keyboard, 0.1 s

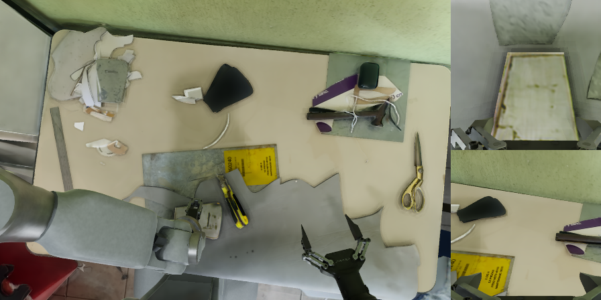R 223 717 -124, -19 57 80, 98 2 22, 102. L -77 900 -157, 9 100 -1, 8 0 100, 89. Camera 914, 0 100 5, 100 0 0

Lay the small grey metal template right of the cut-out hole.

L> z13
